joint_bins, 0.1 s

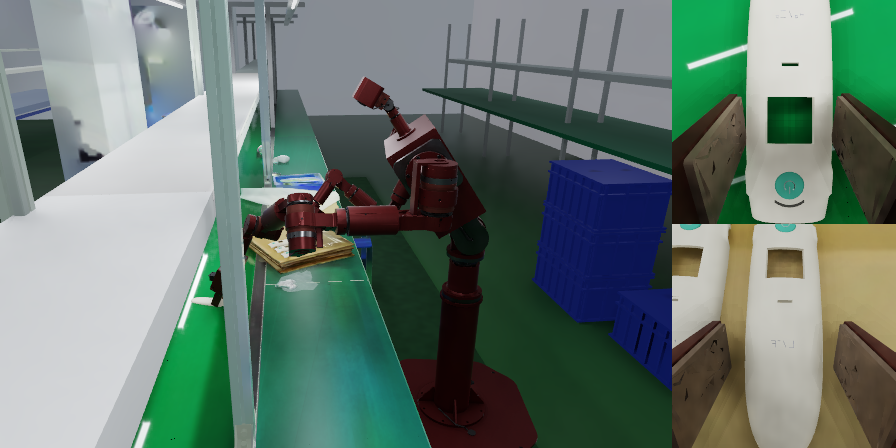R joints 150 -94 -88 -104 19 94 -31, 613 -176 68, 54 38 -75, 59 -81 2, 46. L joints -36 78 34 -70 -79 44 -61, 788 223 14, 41 -6 -91, -15 -99 0, 37. Base. Head 6 60. Camera 332 1569 762, 6 -94 -34, -100 -7 0

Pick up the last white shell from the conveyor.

128 128 128 128 128 128 128 157 128 128 128 128 128 128 128 0 128 128 128 128 128
